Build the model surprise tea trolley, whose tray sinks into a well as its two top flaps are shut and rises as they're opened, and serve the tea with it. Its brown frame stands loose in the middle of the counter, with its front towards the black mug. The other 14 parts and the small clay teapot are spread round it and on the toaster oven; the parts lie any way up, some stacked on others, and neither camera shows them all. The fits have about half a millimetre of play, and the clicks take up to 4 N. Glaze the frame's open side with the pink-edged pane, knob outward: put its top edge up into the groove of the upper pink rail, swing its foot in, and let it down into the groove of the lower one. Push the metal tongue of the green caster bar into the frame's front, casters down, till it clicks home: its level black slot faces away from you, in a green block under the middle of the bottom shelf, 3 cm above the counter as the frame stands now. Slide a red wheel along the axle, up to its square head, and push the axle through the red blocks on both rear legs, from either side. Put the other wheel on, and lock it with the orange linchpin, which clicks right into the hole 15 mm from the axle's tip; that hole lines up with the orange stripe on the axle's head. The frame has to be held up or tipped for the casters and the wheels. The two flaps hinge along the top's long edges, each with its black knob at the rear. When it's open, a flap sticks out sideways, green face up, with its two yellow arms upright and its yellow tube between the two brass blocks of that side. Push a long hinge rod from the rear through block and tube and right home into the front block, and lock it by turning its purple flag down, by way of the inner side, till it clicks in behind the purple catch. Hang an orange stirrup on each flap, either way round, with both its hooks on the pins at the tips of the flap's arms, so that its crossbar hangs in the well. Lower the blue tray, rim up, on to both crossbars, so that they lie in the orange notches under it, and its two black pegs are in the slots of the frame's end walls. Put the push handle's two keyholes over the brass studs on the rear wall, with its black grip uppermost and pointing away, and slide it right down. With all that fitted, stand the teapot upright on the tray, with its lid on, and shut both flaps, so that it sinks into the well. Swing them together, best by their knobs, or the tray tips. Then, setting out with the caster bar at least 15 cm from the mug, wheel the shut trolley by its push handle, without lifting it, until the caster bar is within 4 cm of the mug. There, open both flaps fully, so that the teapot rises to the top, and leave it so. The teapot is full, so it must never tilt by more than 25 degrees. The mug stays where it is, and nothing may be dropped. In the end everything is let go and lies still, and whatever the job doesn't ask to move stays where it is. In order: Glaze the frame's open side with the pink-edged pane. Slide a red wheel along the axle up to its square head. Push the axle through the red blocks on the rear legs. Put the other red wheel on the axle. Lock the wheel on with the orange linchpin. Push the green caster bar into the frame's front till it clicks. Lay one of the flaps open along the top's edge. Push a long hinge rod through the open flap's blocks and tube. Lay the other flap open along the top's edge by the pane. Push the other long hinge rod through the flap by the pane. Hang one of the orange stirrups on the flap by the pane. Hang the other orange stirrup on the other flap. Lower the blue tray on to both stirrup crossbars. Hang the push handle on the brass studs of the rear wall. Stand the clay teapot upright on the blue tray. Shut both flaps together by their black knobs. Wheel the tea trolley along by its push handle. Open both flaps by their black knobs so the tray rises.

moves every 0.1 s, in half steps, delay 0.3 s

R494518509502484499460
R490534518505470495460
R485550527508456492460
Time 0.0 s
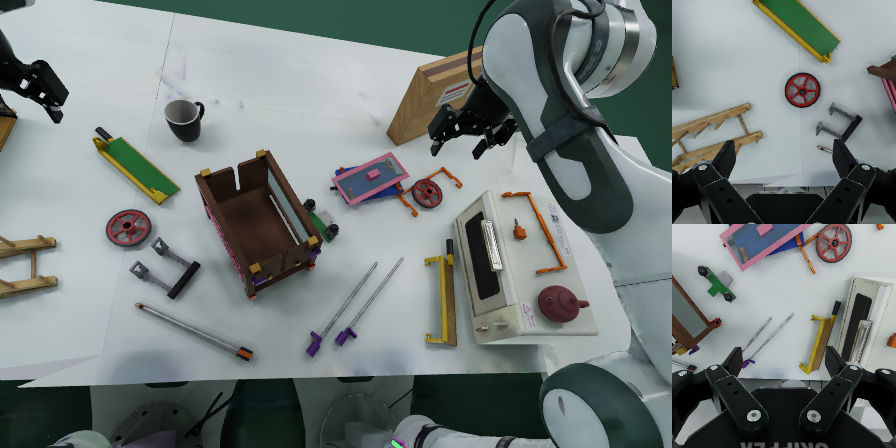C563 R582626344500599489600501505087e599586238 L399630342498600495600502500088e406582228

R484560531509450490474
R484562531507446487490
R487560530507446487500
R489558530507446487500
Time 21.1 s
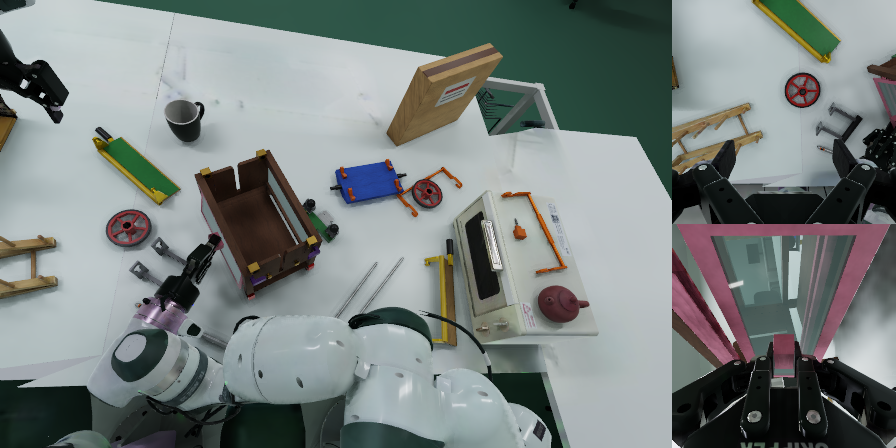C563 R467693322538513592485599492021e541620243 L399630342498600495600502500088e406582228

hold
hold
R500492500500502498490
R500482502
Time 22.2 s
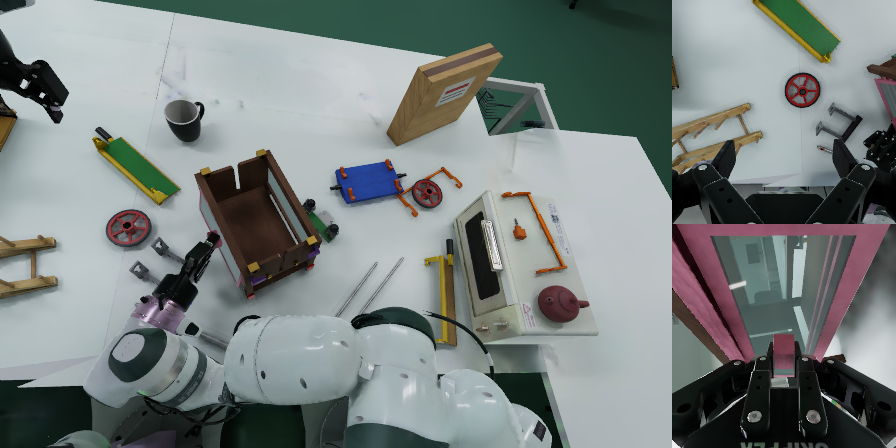C563 R467689322538513592484598493021e542618243 L399630342498600495600502500088e406582228

R510478500499502494490
R509484498499502494490
R509490498499502494490
R509492498499502494490
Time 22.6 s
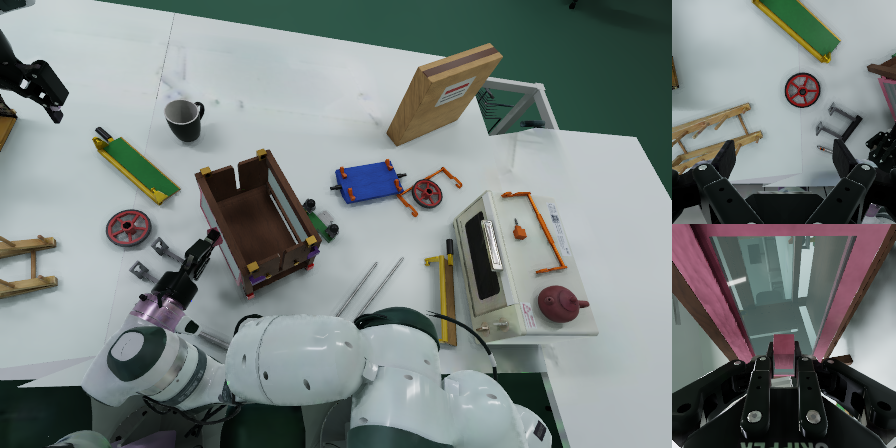C563 R467687322538512592484599493021e542617243 L399630342498600495600502500088e406582228

R508492500499504494490
R508492500499504494490
R506494499
R506494499
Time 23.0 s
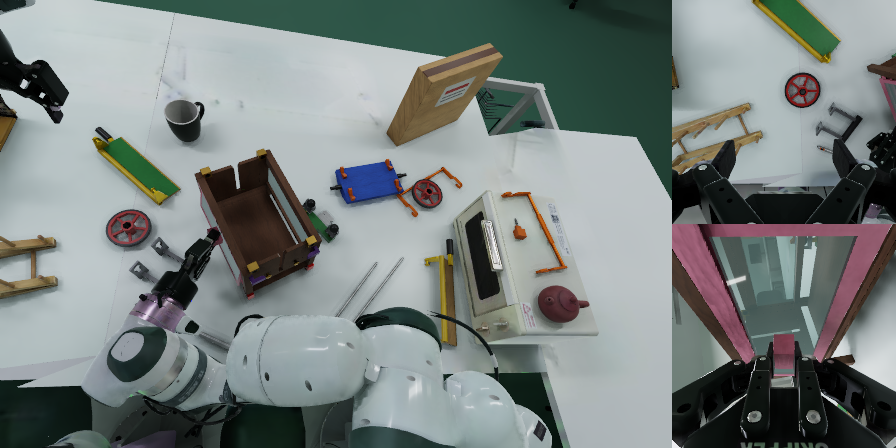C563 R468686322538512592485599493021e543617243 L399630342498600495600502500088e406582228

R504496499
R504496499
R504496499
R502496499
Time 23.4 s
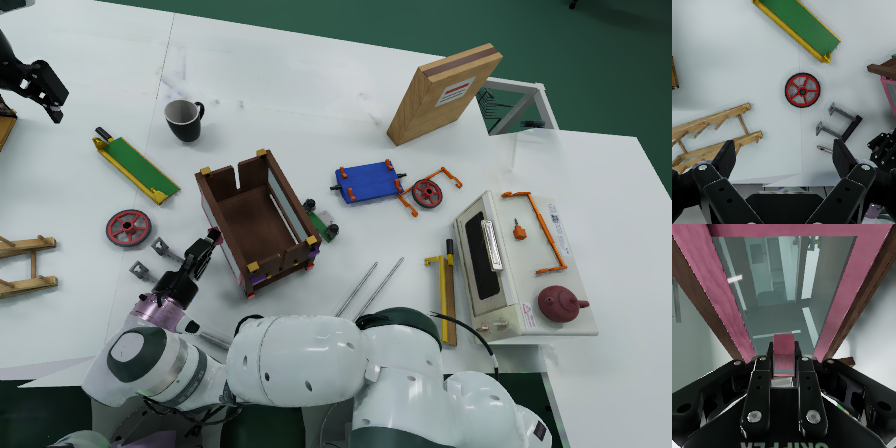C563 R468686322538512592487599493021e543617243 L399630342498600495600502500088e406582228

hold
hold
hold
hold
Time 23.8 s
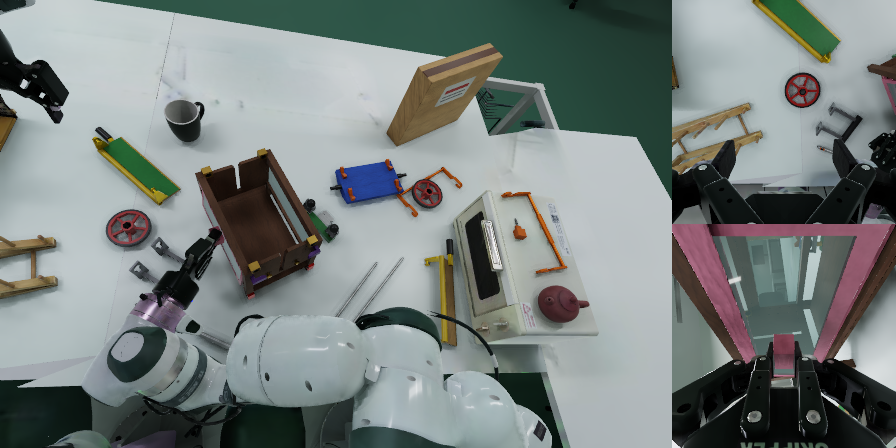C563 R469685322539511591488599493021e543617243 L399630342498600495600502500088e406582228

hold
hold
hold
hold
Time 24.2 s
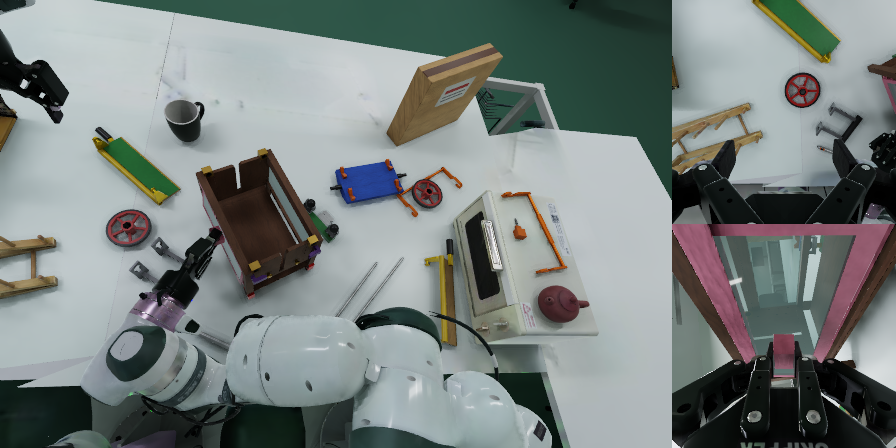C563 R469685322540512591487599493021e543617243 L399630342498600495600502500088e406582228

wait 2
R499498504
R501494506503500497490
R501494506503500495490
R503496507504500493490
R501498506506500491490
R499498506507498489490
R499502506507498489490
R497502505507498487490
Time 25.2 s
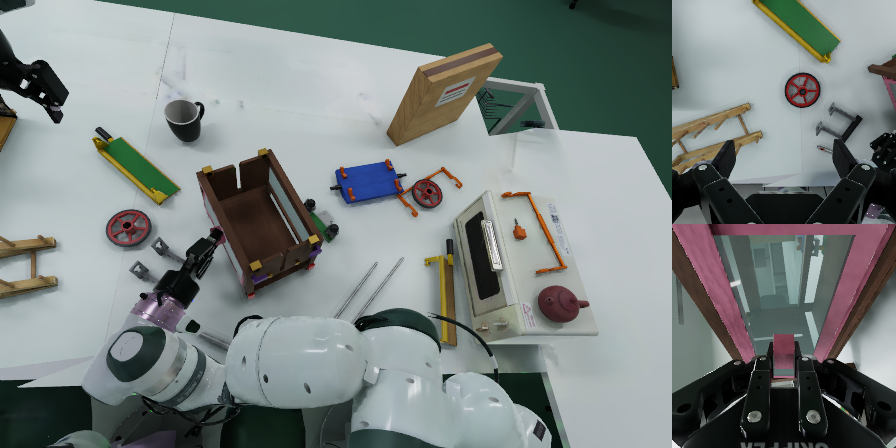C563 R470685322541510591489599494021e542617242 L399630342498600495600502500088e406582228

R496502507507498487490
R496502509507498489490
R494502509506498491490
R494502509504498493490
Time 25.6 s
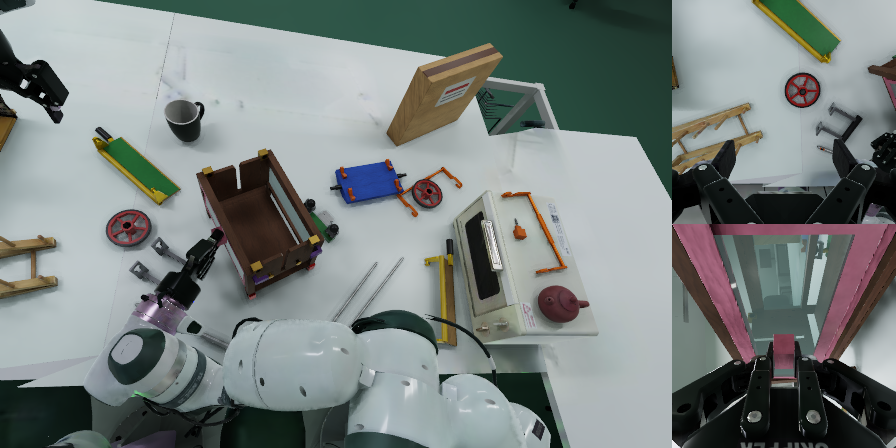C563 R470685322541506591493600496021e541618242 L399630342498600495600502500088e406582228

R494500509503498495490
R494500509
R494500509
R494500509
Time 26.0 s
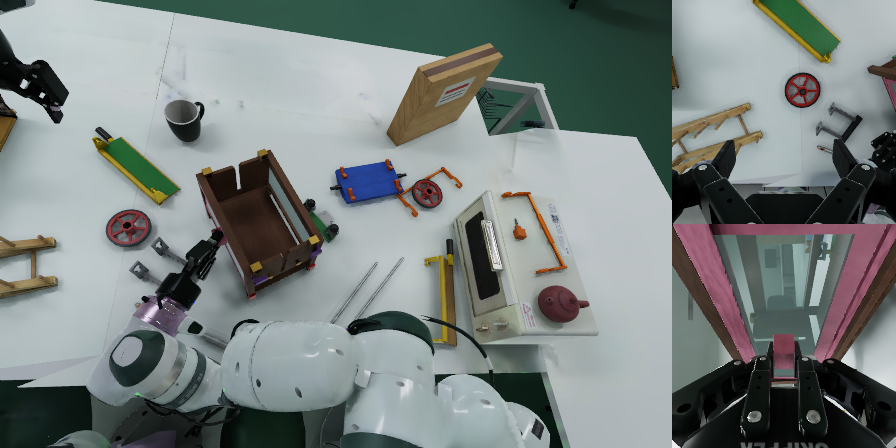C563 R470686322542505591495600497021e540619241 L399630342498600495600502500088e406582228

R492500508
R492500506
R493500504
R493498504
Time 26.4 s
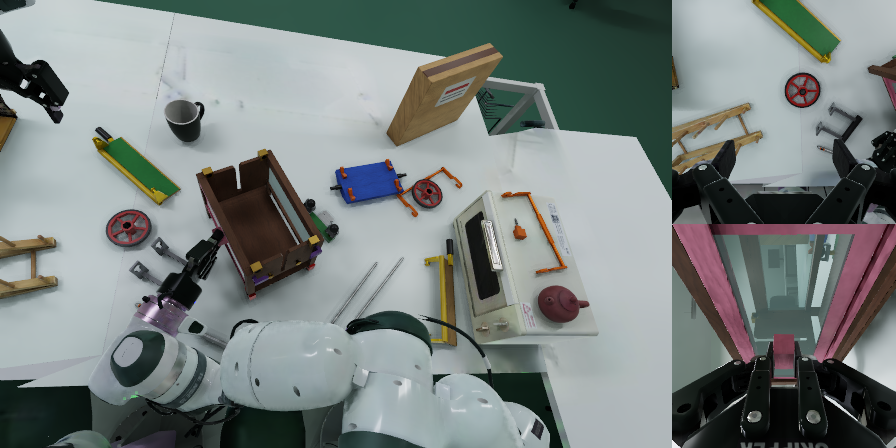C563 R470686322542502591497600499021e540619242 L399630342498600495600502500088e406582228

R495498503
R495498503
R496498501
R496498501
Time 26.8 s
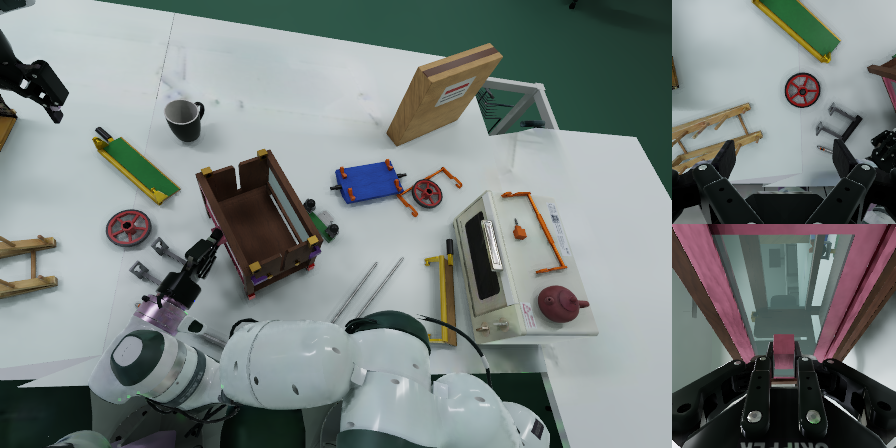C563 R470686323542502591497600499021e540620242 L399630342498600495600502500088e406582228

hold
hold
hold
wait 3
R500504498
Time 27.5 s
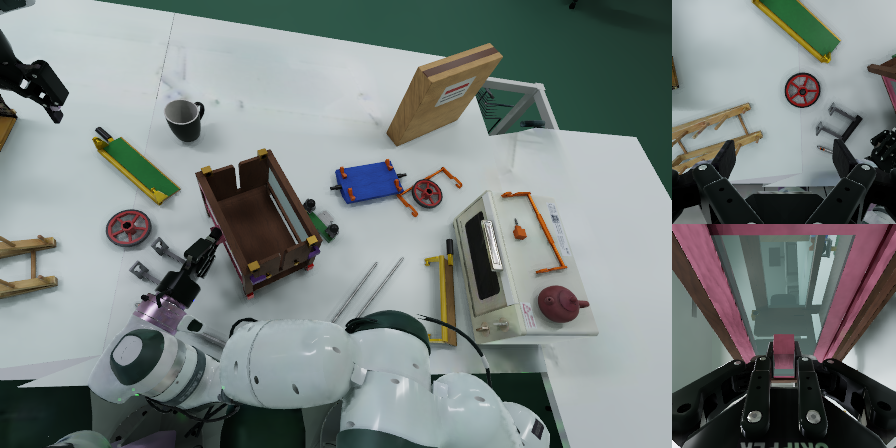C563 R469685323541502591497600499021e540620242 L399630342498600495600502500088e406582228

R500508498
R500512498500500498490
R502514499503500497490
R502516499
R504520499503500495490
R507520497503502495490
R509522498504502493490
R509524498503502495490
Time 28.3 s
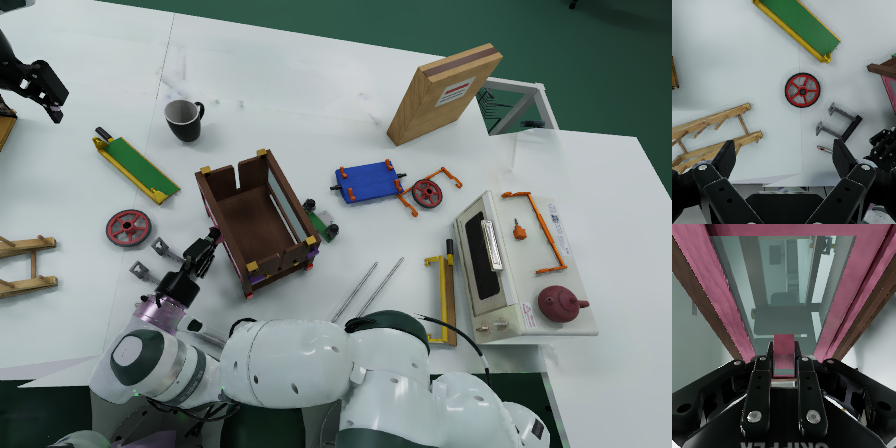C563 R469686323540502592498600499021e540620242 L399630342498600495600502500088e406582228

R509526498503502495490
R509524498501502494490
R509524498
R509524498
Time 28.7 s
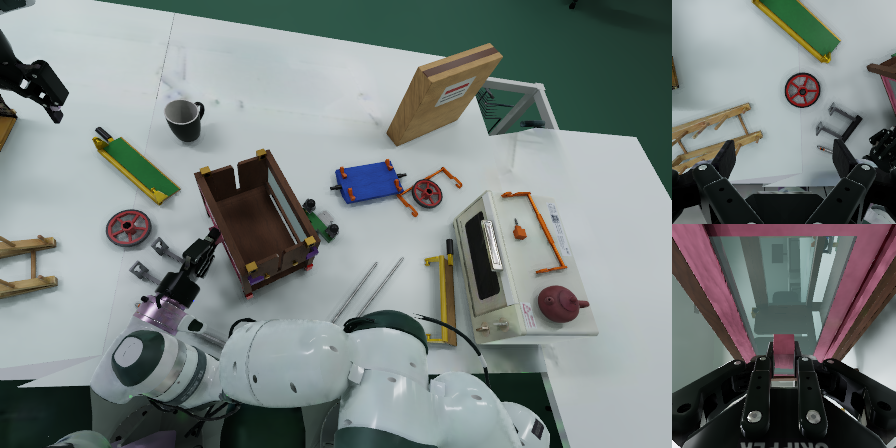C563 R468686323540500592499600500021e539621242 L399630342498600495600502500088e406582228

R509524498
R509524498
R507520496
R507514496
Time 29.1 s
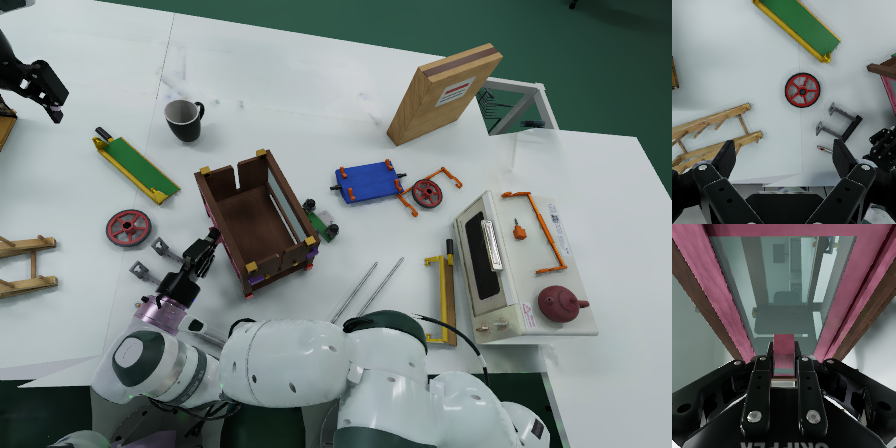C563 R469687323540499592500600501021e539621242 L399630342498600495600502500088e406582228

R507508496
R507508497
R507508497
R507508497
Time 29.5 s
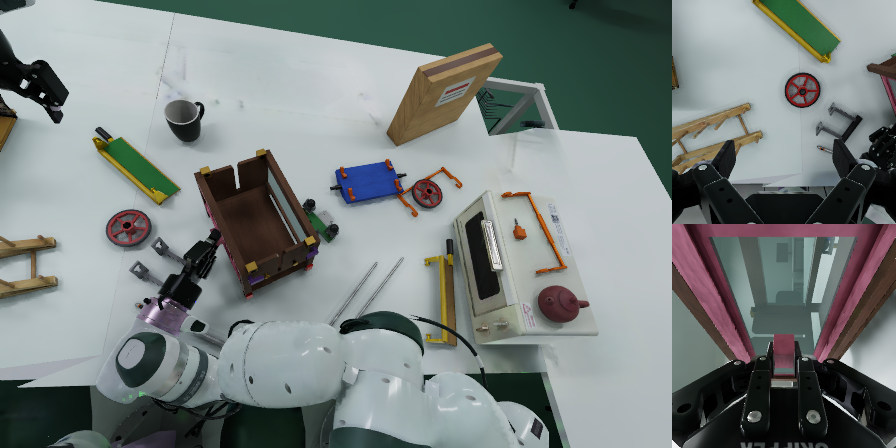C563 R469688323539498592502600502021e538622242 L399630342498600495600502500088e406582228

R507508497
R507508497
R507508497
R507508497
R507508497
R507508497
R505508497
R505508497
R505508497
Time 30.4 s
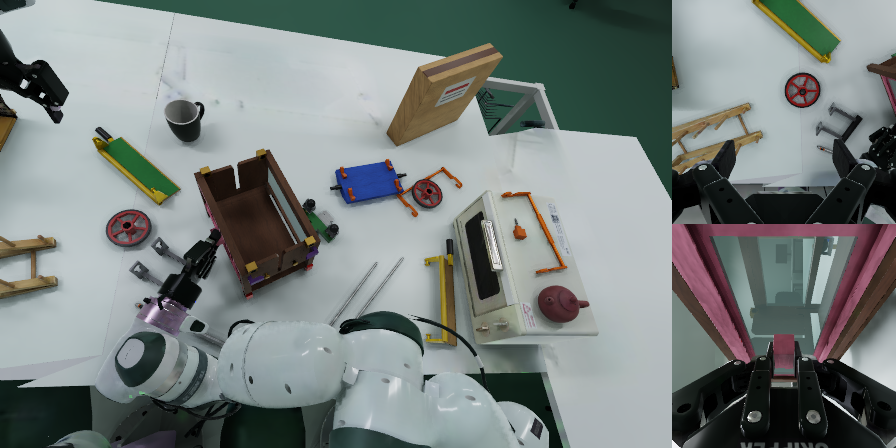C563 R469688323540498592501600501021e538622242 L399630342498600495600502500088e406582228

R505508497500502500516
R505508497500502500516
R505508497500502500516
R502504499502500500509
R497494505
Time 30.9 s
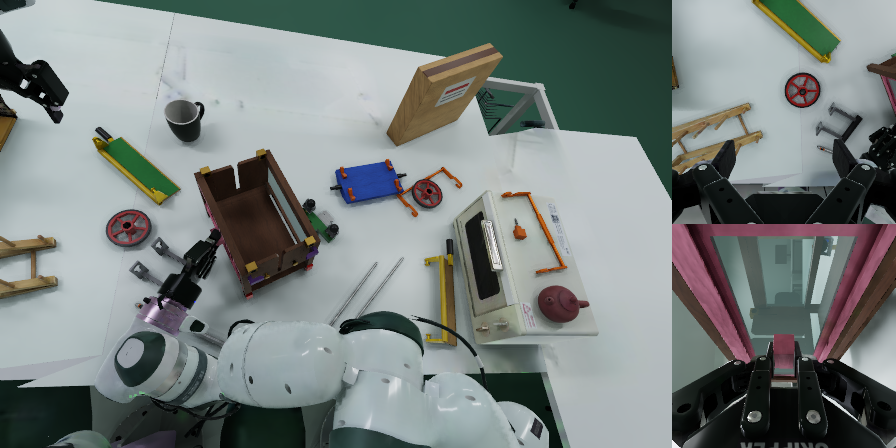C563 R469689323540499591501600501027e538623242 L399630342498600495600502500088e406582228

R497492505
R497492505
R497492505
R497492505
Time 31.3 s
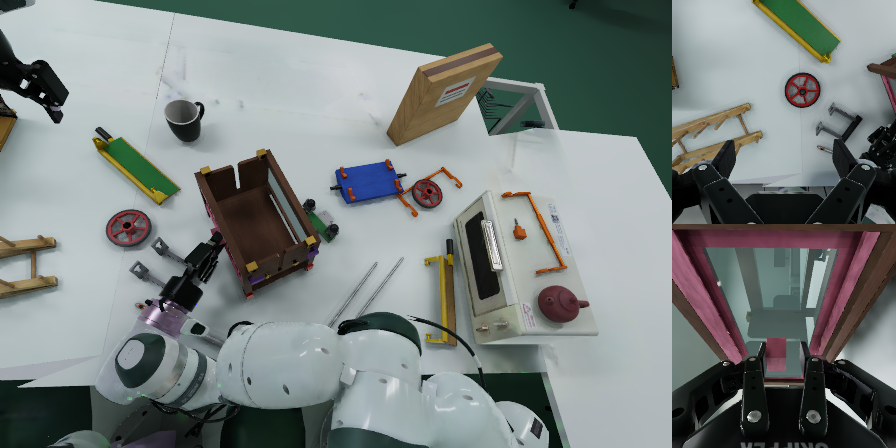C563 R470690322542499591501600500037e538623242 L399630342498600495600502500088e406582228

R497492505
R497492505
R485494478
R473496450
R461498421
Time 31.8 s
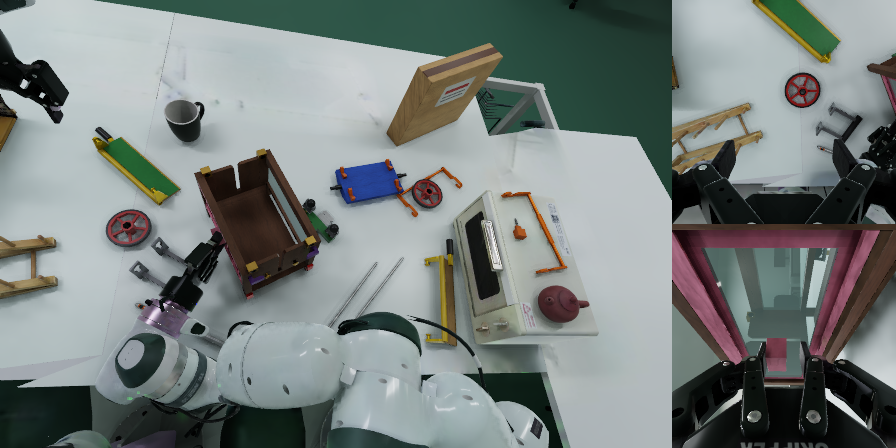C563 R470690322541499591501600501037e538623242 L399630342498600495600502500088e406582228

R462500427
R453508446491494512500
R449514473483490527500
R445518497477488538500
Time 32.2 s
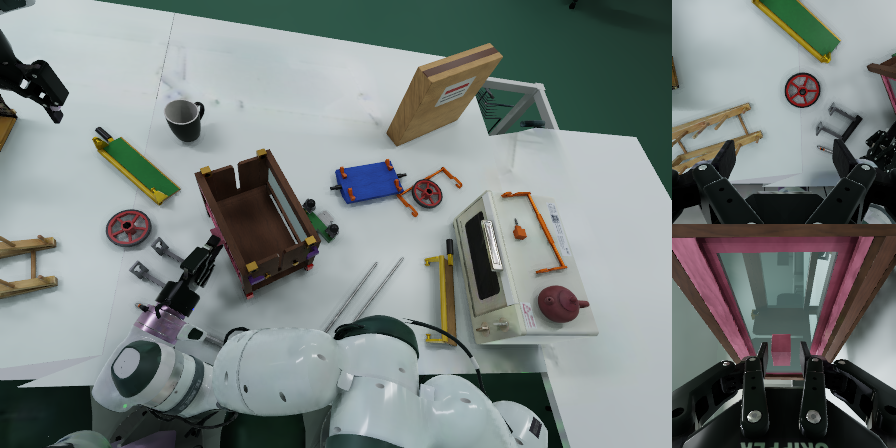C563 R468689318540497592502600503037e537623240 L399630342498600495600502500088e406582228

R440518508471486544500
R441516513469484546500
R440512510468484548500
R439510506466484547500
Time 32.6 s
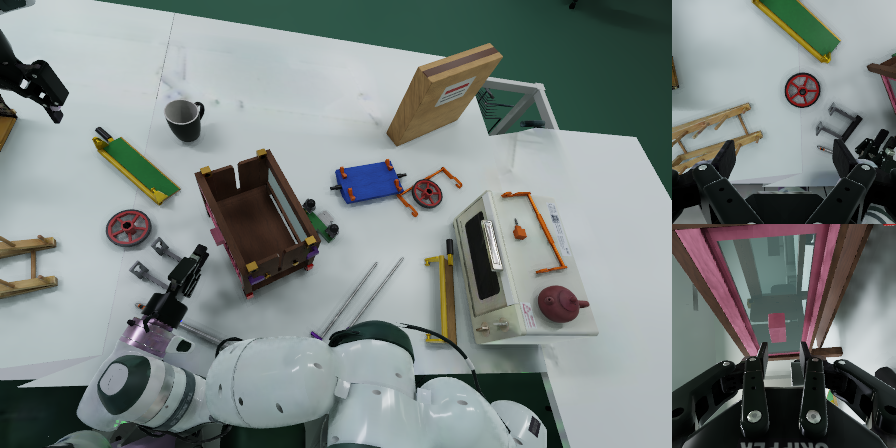C563 R460691315534506594489599498037e537623240 L399630342498600495600502500088e406582228

R438510502466484547500
R438512500464484547500
R438510500464486547500
R438510500462488547500
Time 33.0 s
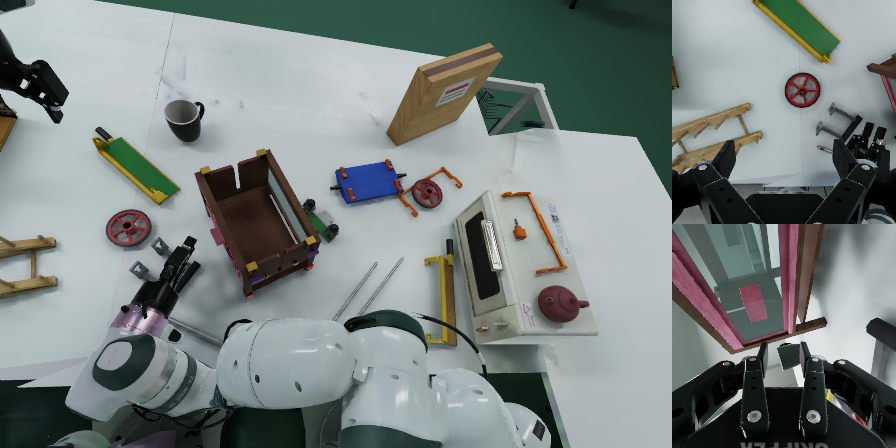C563 R452693319523524594468593484037e541620244 L399630342498600495600502500088e406582228

R437508497462488547500
R435508497460490546500
R435506497460490546500
R433506496459492544500
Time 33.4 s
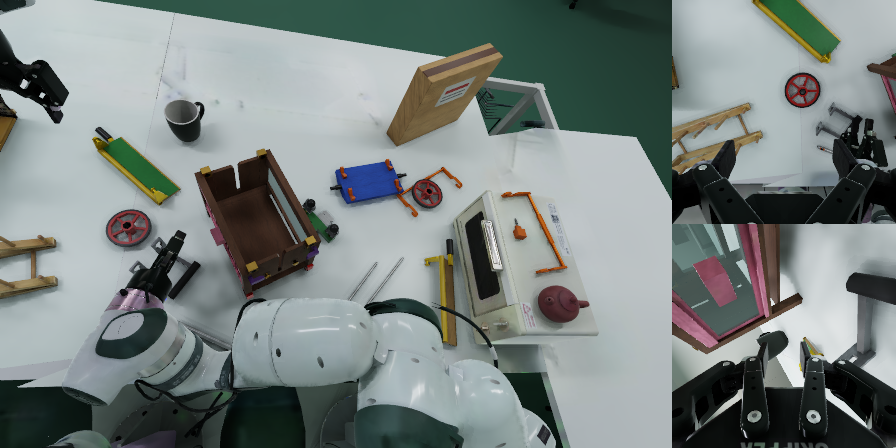C563 R444696323510542590450581468037e546617248 L399630342498600495600502500088e406582228

R431506496459492544500
R427506495457494543500
R425510497454496545500
R420512498453496542500
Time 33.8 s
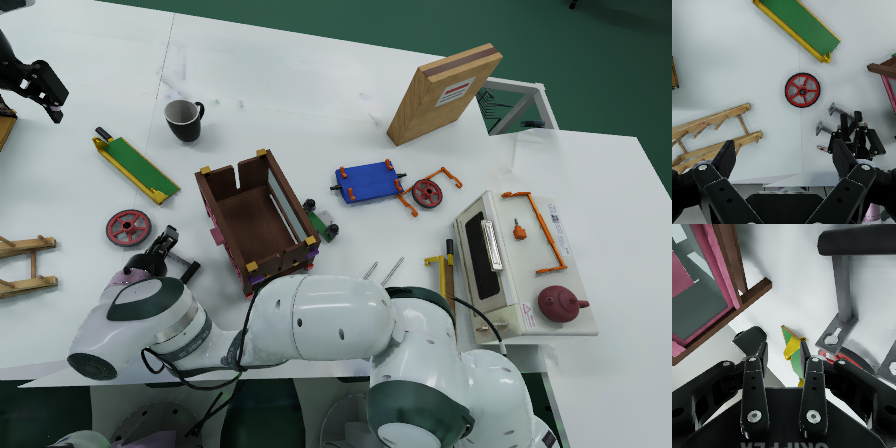C563 R437697325496558582437562453037e550617253 L399630342498600495600502500088e406582228

R418514499453498542500
R420512499456498539500
R424510498459498535500
R429506497462496528500
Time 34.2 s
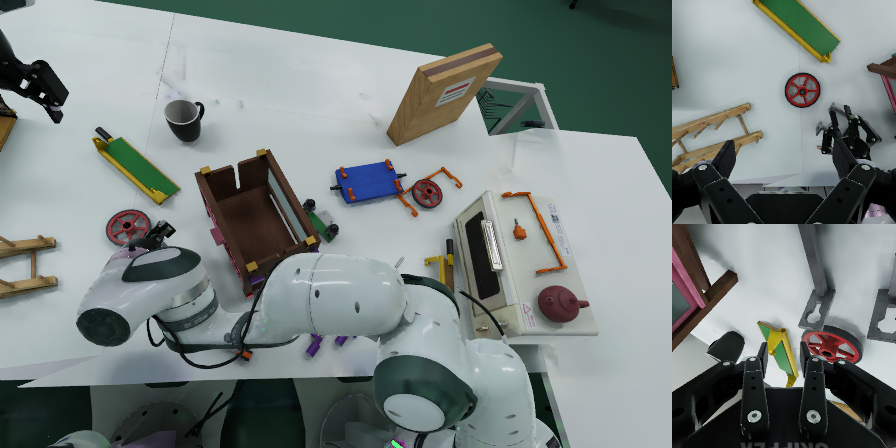C563 R430699328484570569427539443037e552620258 L399630342498600495600502500088e406582228

R442500492473494520500
R447496491477494517500
R451494490480492516500
R451494490480492516500
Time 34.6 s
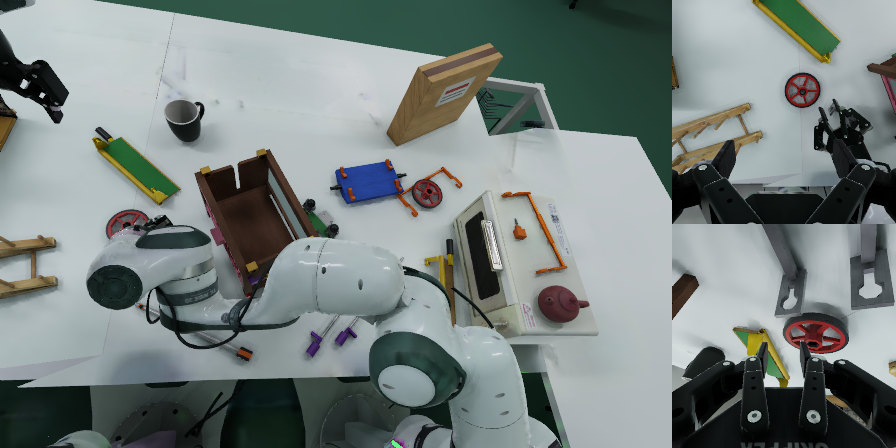C563 R424701330475577558422520441037e553625262 L399630342498600495600502500088e406582228

R453492491480492516500
R454492493478494515500
R455492491480494516500
R459490490485494513500
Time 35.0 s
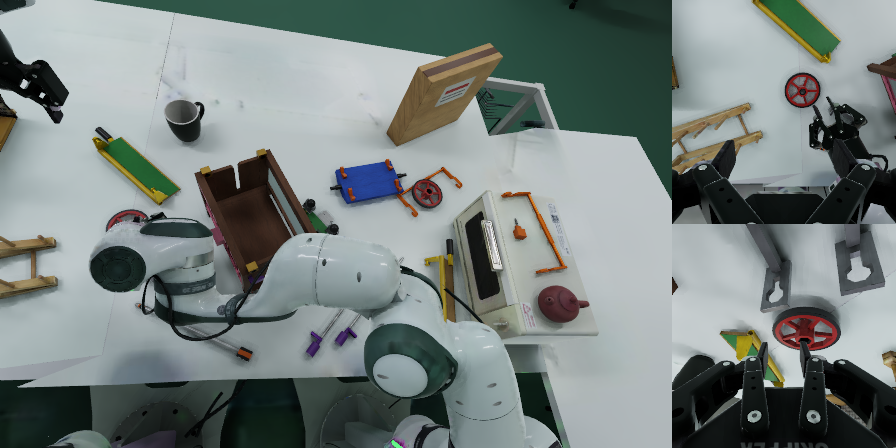C563 R421702330472580554421512440037e552629264 L399630342498600495600502500088e406582228

R465490490489492512500
R470488487492492508500
R473486485492492506500
R475484486492492506500
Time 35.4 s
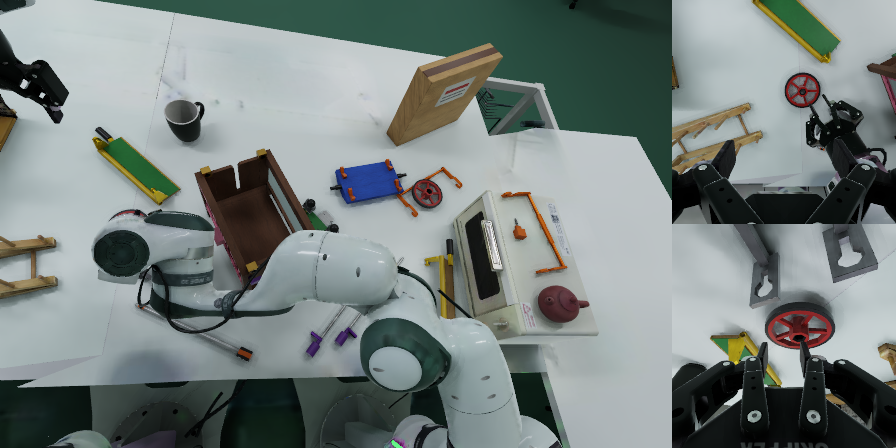C563 R419703331468582549420505440037e551632265 L399630342498600495600502500088e406582228

R475484484494492507500
R480488489495494505500
R487494493497496503500
R493498496
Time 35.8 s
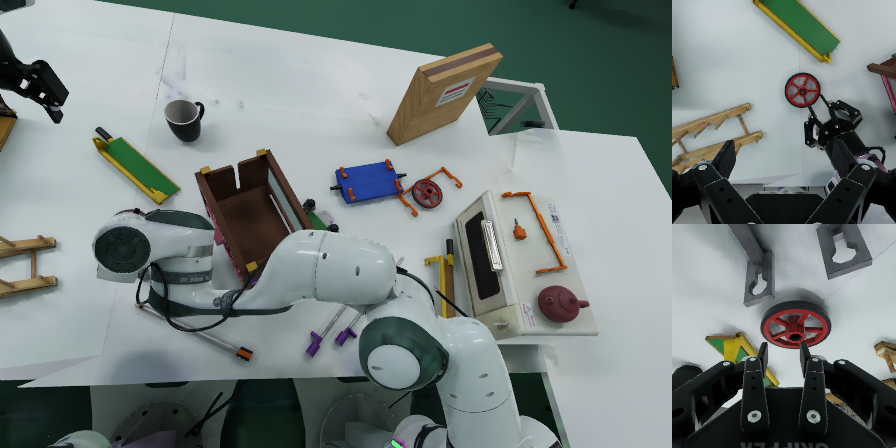C563 R417702330467582547421503439037e551633266 L399630342498600495600502500088e406582228

hold
hold
hold
hold
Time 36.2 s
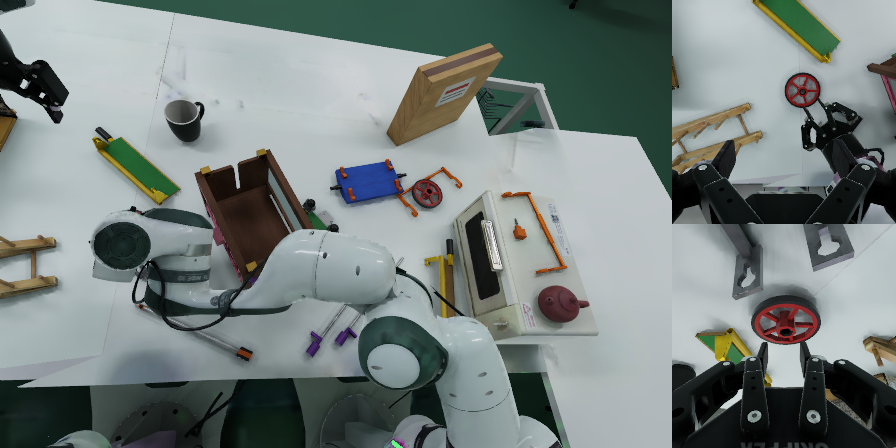C563 R415701329464582545422500437037e551633266 L399630342498600495600502500088e406582228

hold
R493520511500500498515
R485536519500500498515
R480546524500500498514
R479548526
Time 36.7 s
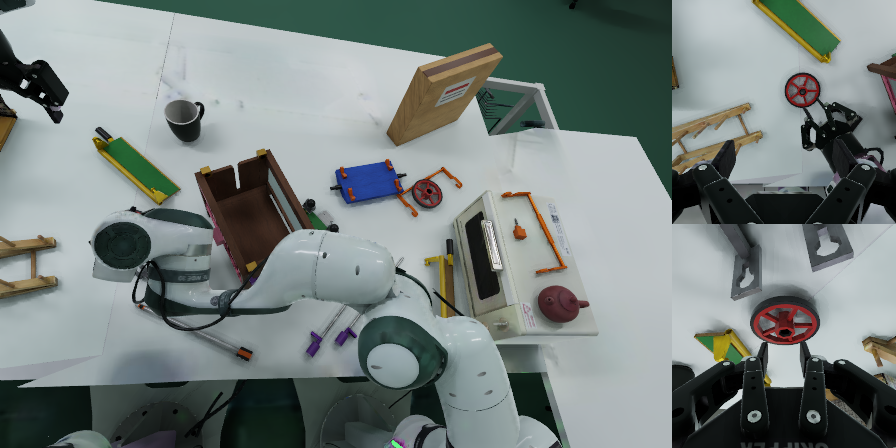C563 R415701329464582544422500437037e550635266 L399630342498600495600502500088e406582228

R482536523
R485528521
R485520521
R487516520
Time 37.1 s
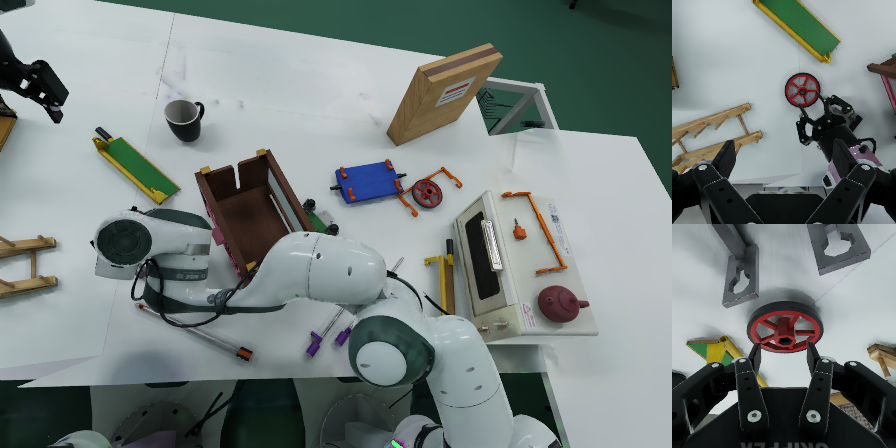C563 R413708332464583543423499437052e548640266 L399630342498600495600502500088e406582228

R488516518
R488516516
R490516516
R490516516
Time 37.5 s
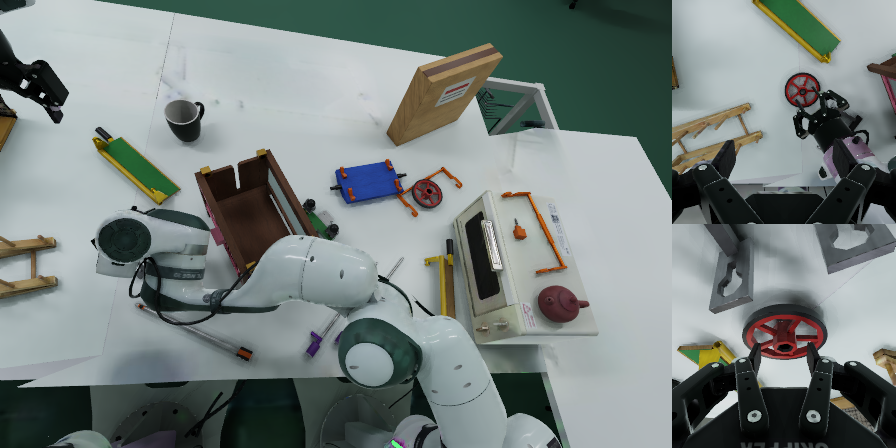C563 R412710333464583543423499437052e546644265 L399630342498600495600502500088e406582228

R492510515
R493506511
R496502507
R497500505
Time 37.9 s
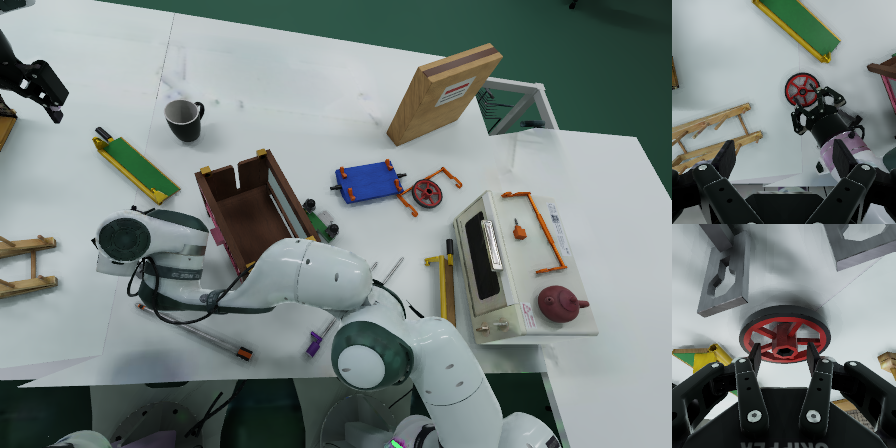C563 R410713335464583543423499437052e544648264 L399630342498600495600502500088e406582228

R499498504
R499498504
hold
hold
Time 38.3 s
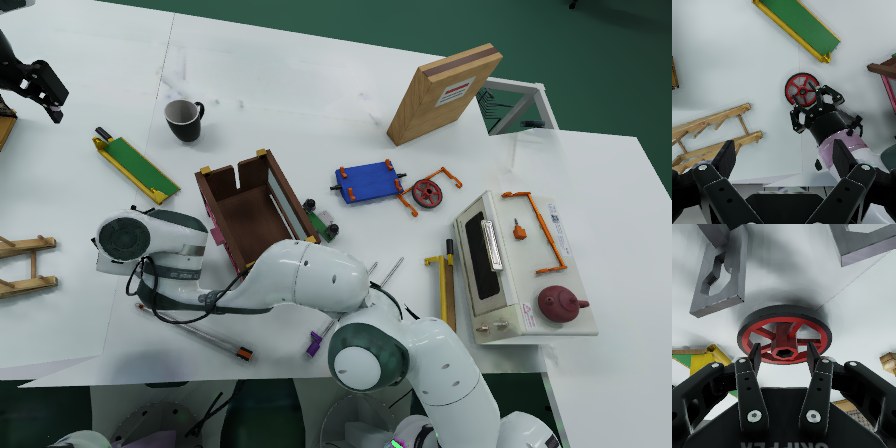C563 R410714335464583543423499437052e543649264 L399630342498600495600502500088e406582228

hold
hold
hold
hold
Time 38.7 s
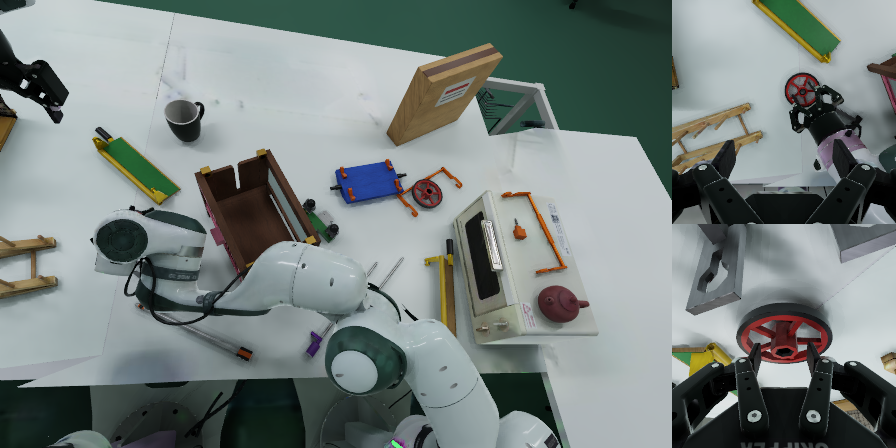C563 R409713336464582544422500437052e542649263 L399630342498600495600502500088e406582228

R502500500500500500460
R502500500500500500460
R502500499500500500460
R502500499500500500465
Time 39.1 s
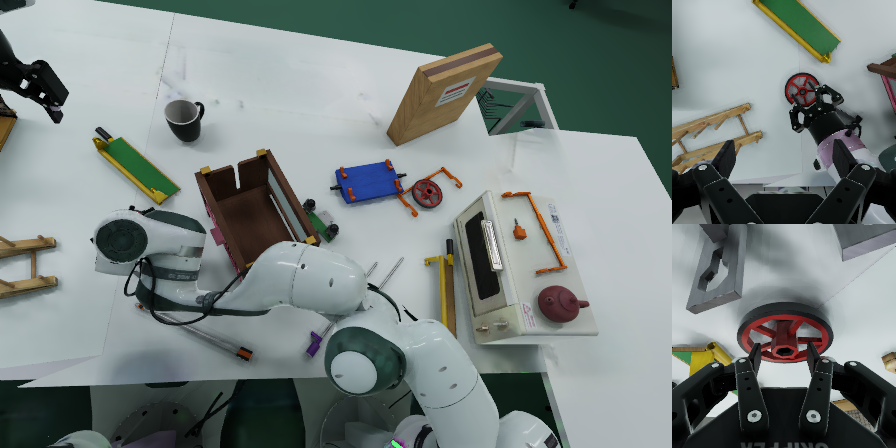C563 R409713336464582545422500437051e542649263 L399630342498600495600502500088e406582228

R502500499500500500471
R502500499500500500471
R502500499500500500471
hold
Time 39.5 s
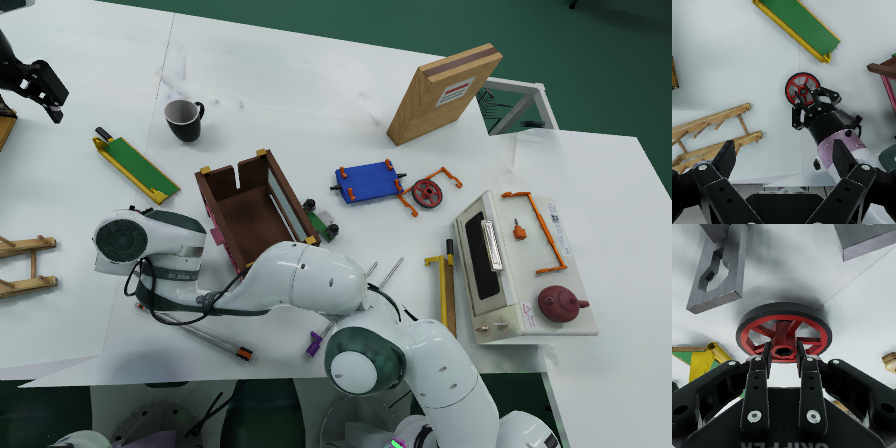C563 R409713336464582545422500437029e542649263 L399630342498600495600502500088e406582228

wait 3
R502460499
R502420499
R502382499
R505362497
R506398493
R506442491
